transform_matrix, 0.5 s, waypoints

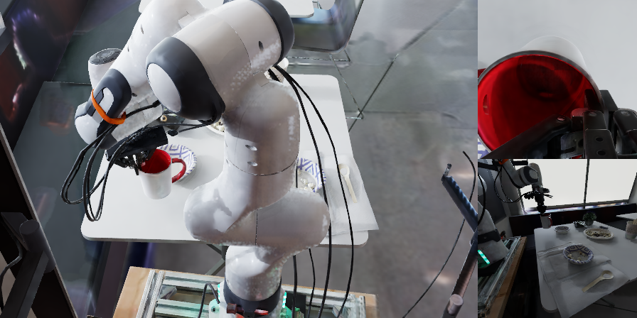R 282 321 157, 5 -6 -100, -50 86 -7, 6. Camera -565 -30 1063, 71 8 -70, 13 -99 1
matrix: -0.863 -0.504 0.046 0.282 -0.506 0.861 -0.059 0.321 -0.010 -0.074 -0.997 0.157; gripper: 0.006

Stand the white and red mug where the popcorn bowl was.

matrix: -0.863 -0.504 0.041 0.446 -0.505 0.861 -0.058 0.193 -0.006 -0.071 -0.997 0.156; gripper: 0.000
